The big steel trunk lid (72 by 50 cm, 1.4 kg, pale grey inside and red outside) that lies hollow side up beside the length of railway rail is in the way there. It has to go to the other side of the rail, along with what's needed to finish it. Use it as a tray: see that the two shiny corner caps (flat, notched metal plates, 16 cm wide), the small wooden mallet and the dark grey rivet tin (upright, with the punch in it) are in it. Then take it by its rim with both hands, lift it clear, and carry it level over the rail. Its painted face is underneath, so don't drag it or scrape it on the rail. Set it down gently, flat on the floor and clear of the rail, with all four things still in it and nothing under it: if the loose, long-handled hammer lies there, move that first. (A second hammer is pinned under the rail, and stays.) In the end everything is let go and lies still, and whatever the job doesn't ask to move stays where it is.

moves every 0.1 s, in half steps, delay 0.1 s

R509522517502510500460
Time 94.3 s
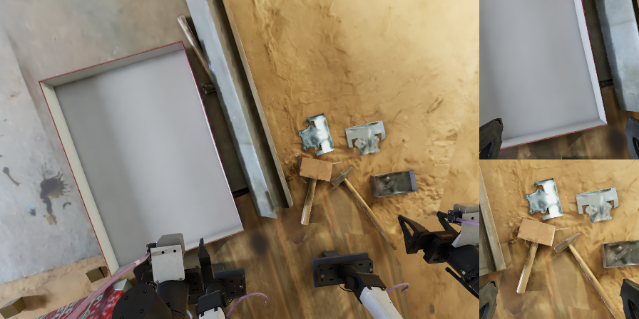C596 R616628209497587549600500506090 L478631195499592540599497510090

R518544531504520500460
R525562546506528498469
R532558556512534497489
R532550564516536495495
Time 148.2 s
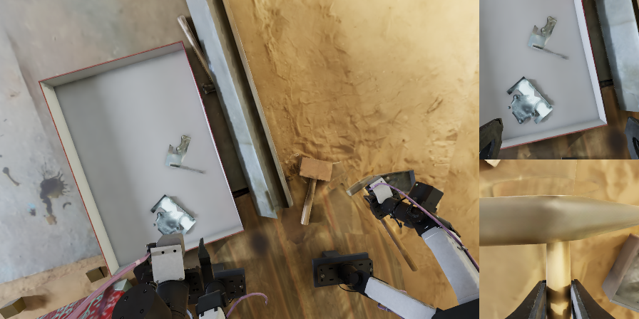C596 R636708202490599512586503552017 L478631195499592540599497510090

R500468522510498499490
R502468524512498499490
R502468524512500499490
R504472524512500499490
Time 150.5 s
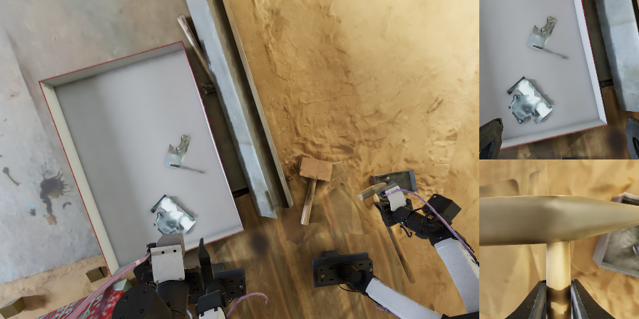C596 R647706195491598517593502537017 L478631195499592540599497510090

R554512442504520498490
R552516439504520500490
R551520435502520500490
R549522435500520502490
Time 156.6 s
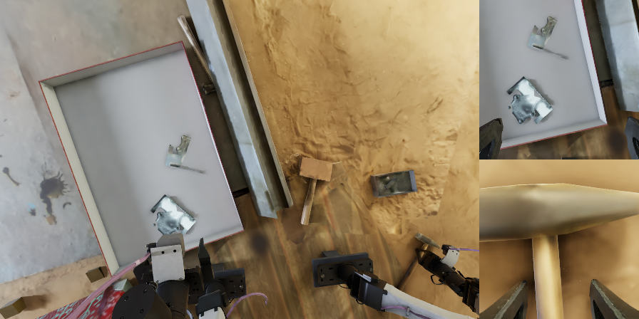C596 R713727136512597521584501446045 L478631195499592540599497510090

R491456507 L548532505496504500472
R493440508 L568546509494504500485
R502422506 L568548509494500500500
R512412507504498494500 L561542512498496500500
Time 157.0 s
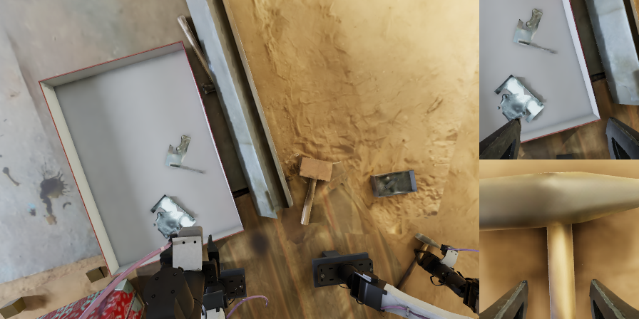C596 R710725136509598520584504446045 L488637196502593535600496504062

R511410511503500492500 L557542512500494500500
R511414517502502494500 L559542512500494502500
R511416521502502494500 L559540514500494502500
R504428534502508494500 L559540516500496502500
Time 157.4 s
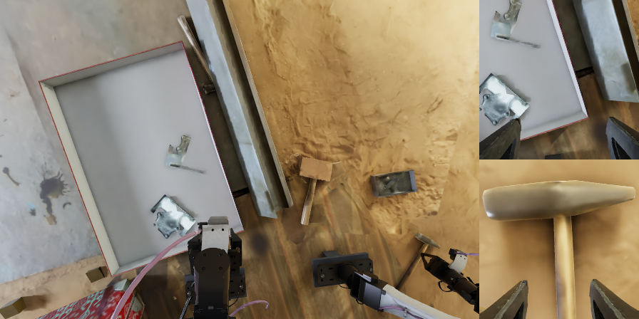C596 R710716136509598520584503445045 L500645197504595532600496500062

R499438548502512494500 L559546518498494500500
R494446554500516494500 L559552518496494502500
R488460557500520496500 L561556518494496502500
R490468555500522496500 L563554518494496502500
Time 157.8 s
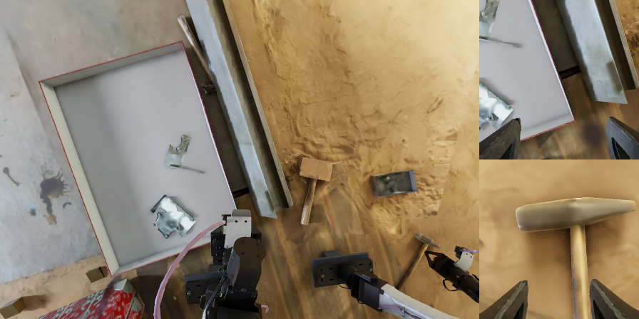C596 R707710142509598518581503442045 L511652198505595529600496497062

R494472554500524494500 L561552518496496502500
R498474554501526492481 L563554518496496502500
R500472556501526492481 L563556516496496502500
R500472556501526490489 L563556516496496502500
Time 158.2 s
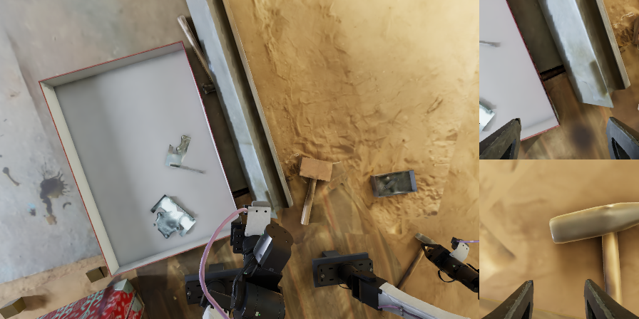C596 R703711149508599515575504434032 L523660200506597525600495494062

R502472556501526490500 L565556517494496502500
R500474556501526490500 L565556517494498502500
R502474554503526490500 L563554516496498502500
R500474556503526492500 L567548519498498502500
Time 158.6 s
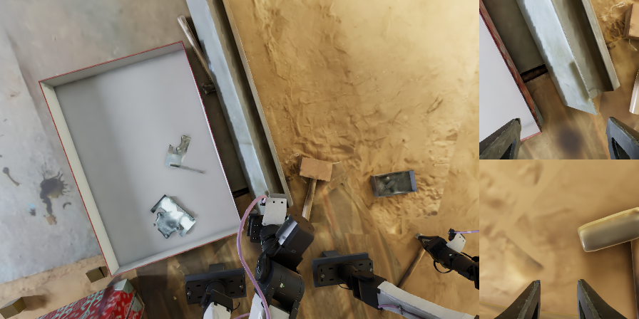C596 R699711157508599511568503426026 L535669201506598520600495492062

R500474556503526492500 L571544521498500502500
R500474558503526490500 L571542523
R496474558503526492500 L571542523498500500500
R496474558503526492500 L571542521498500500500
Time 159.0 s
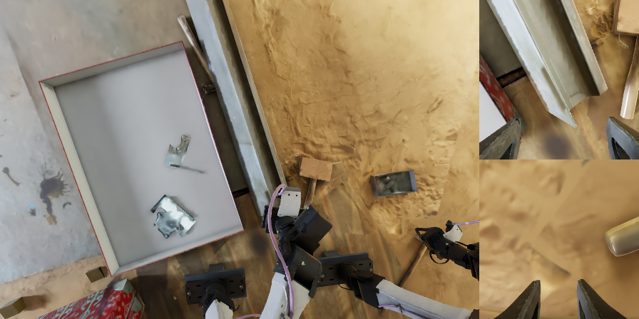C596 R695712164508599508559502420026 L546678202506598516599496489062

R498474558503526492500 L571542521498500500500
R496474558503526492500 L573546519496500500500
R494476560505526492500 L573550515494500502500
R496476558505526492500 L571552515494502502500
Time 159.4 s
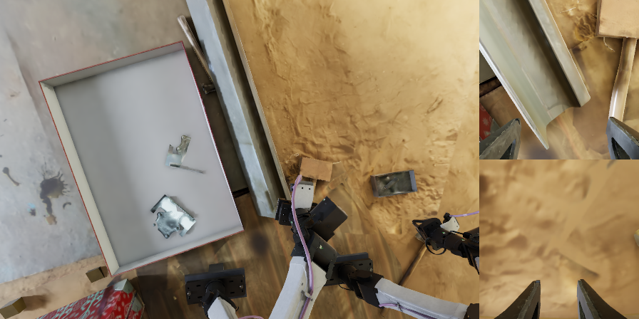C596 R692712172509599505551500414026 L558685204506599514599496487062

R494478560504528494500 L569556511494502500500
R494478560504528494500 L568558509494502500500
R494480560504526496500 L566558509492502501500
R496482562504526496500 L567560511492502501500
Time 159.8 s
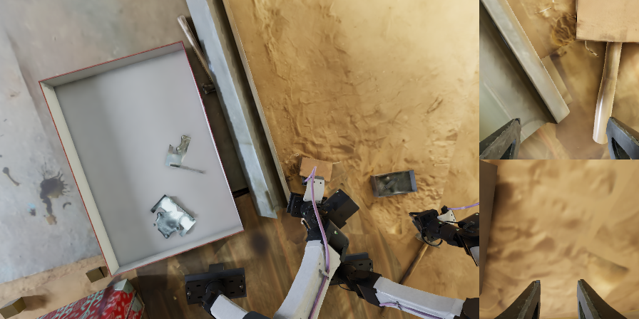C596 R688712179509600503541499409026 L569694206507599511599495484062

R498484564502526496500 L566562509492502501500
R494490562502526498500 L562564504492502501500
R490498559502526500500 L556568502492502503500
R488500553502526500500 L550568501492502503500
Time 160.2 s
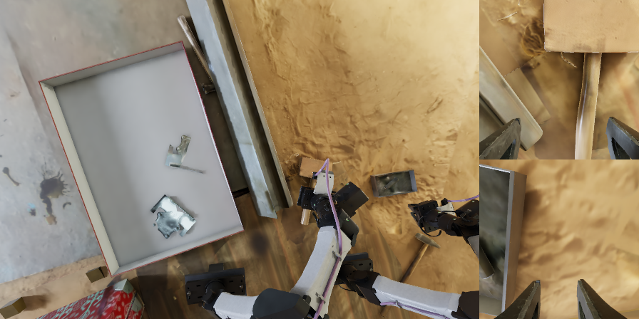C596 R686711187510600502531499405026 L581703208508599508598494482062

R493500548502524500500 L540564499492502503500
R497498542502520500500 L530556498494500504500
R504494532502514498500 L516540495494500504500
R504496528502510498500 L510536497496498504500
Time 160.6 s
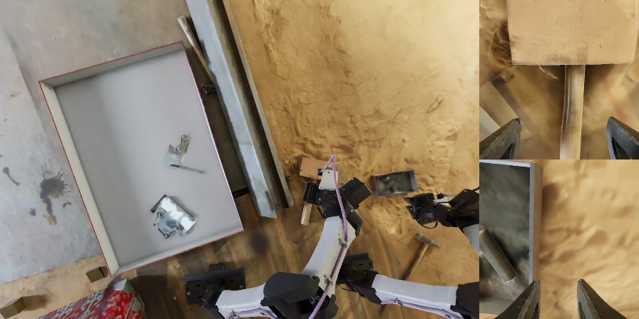C596 R683713192508600500522499402026 L588711209508600506598494480062

R504496526502508498500 L508534497
R504498526502506498500 L508536497
R504498526502506498500 L506538494496500506500
R506498526502504498500 L504536494496500506500
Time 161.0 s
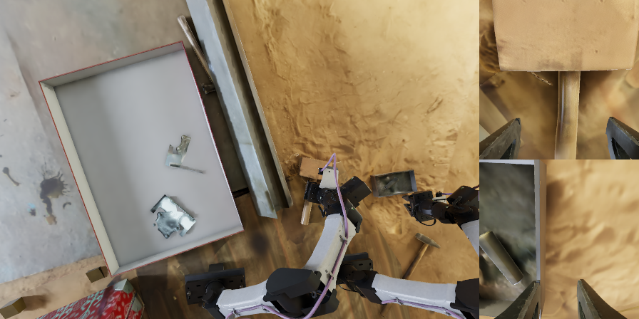C596 R682714194508600499518498402026 L590714209508600505598493480062

R506498526502504496500 L504534496496500504500
R506496526 L502534494
R506496524504504496500 L502534494
R508496523 L502528496
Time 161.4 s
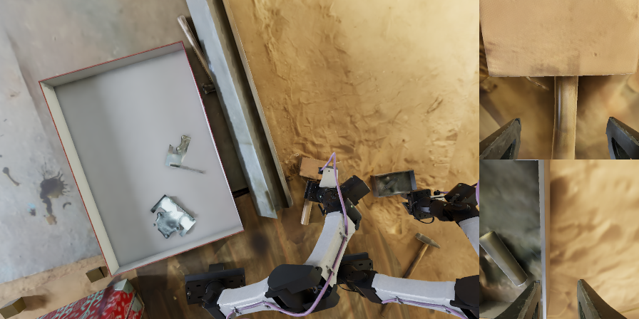C596 R681715195507600499516498401026 L591717209508600505598493480062

R511494521 L500522494
R513494521 L498518494
R513492521 L496516494
R513492521 L496516494498500506500
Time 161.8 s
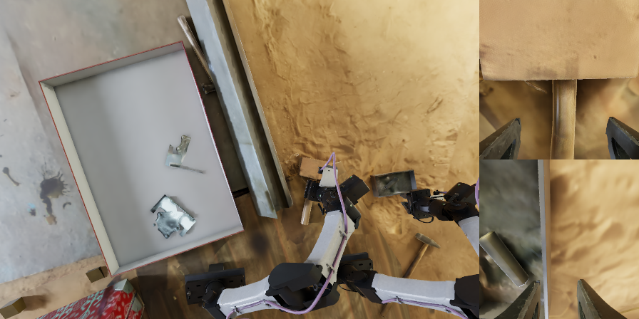C596 R681715195507600499514498401026 L591718210508600505598493480062

R511492519 L496516494496500506500
R507494515 L496516494
R502498506 L492512493
L490506493
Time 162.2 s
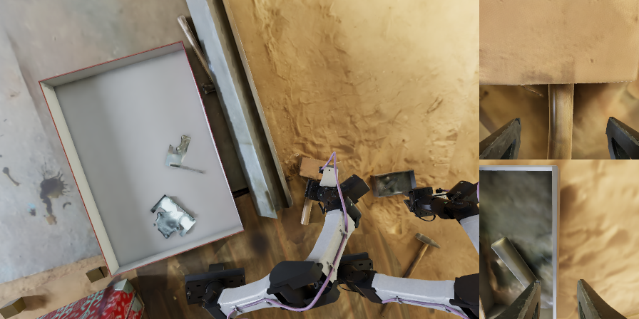C596 R683714198509600500515499401026 L592720210508600504598493480062

L494502498
hold
hold
hold
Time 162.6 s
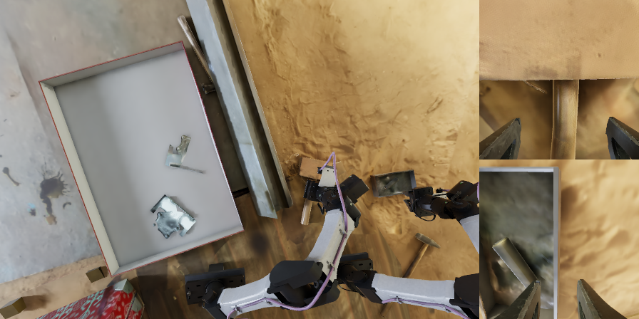C596 R683714198509600500515499401026 L591720209506600503598495480062

hold
hold
R498518500 L504510500502498500500
R498534502500502502500 L510522499504498500500
R496548502 L510534499
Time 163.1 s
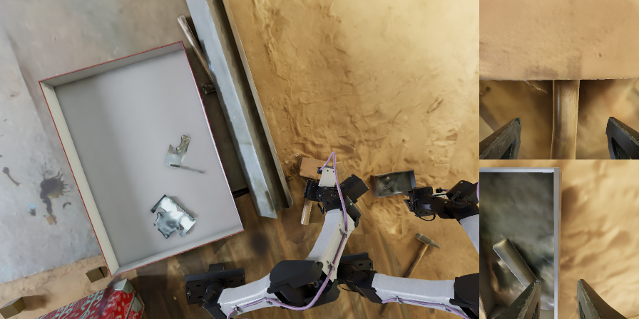C596 R683715198509600501514499401026 L591721209506600503598495480062

R496548500500504502500 L512536501
R498536502 L510526505506500500500
R498528502 L507518509506500498500
R496526498 L507512511506500498500
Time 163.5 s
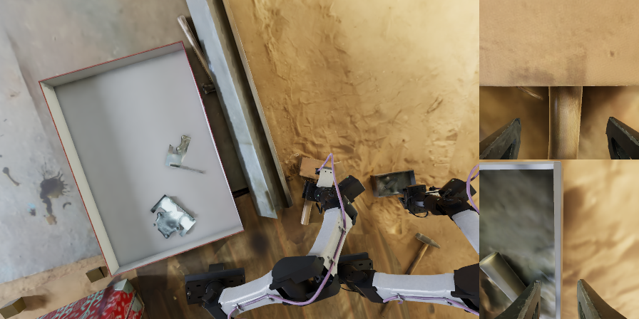C596 R683722198508600500513499401026 L591727207504600502598496480062

R492526495 L507512509506500498500
R490526493 L506514506
R490524493 L506514506
R490518493 L506510506
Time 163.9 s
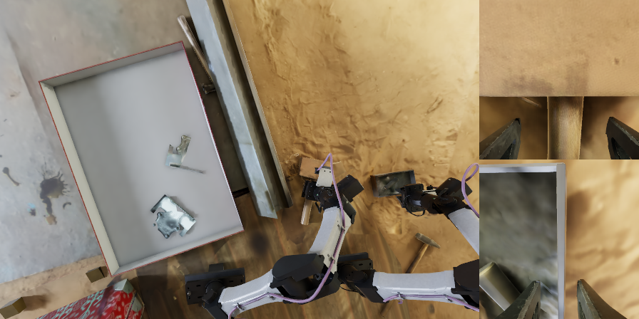C596 R683725199509600501513500401026 L592729208504600503598496480062

R490516493 L506508506
R490518493 L506506506
R488516493 L506504506
R489512491 L506504506
